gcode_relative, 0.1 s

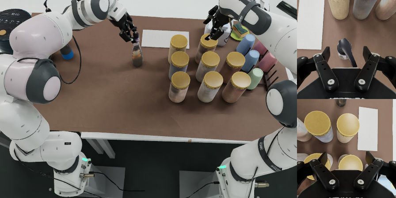R 580 -221 261, 11 42 -90, 99 4 13, 88. L 563 120 230, -1 -50 -86, -100 -2 2, 72. Camera -196 18 1077, 44 2 -90, 5 -100 0

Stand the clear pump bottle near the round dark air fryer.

T2 G91 G1 X0.0 Y0.0 Z0.0 A0.0 B0.0 C0.0 S71.7
